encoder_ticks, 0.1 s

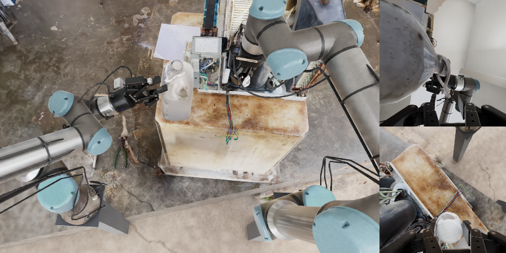R joints 109 -102 96 -88 -92 -30, 358 -167 276, 9 -1 -100, -75 66 -8, 48. L joints 44 -110 140 -55 -242 -109, 314 100 287, 20 -90 38, 3 39 92, 41. Camera -187 -7 998, 45 1 -89, 4 -100 1
3289,884,3135,1044,996,1712,48,2545,792,3641,1424,-702,807,41

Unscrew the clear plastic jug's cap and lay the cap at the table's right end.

3120,807,3300,978,1015,1684,8,2637,738,3689,1400,-620,758,40
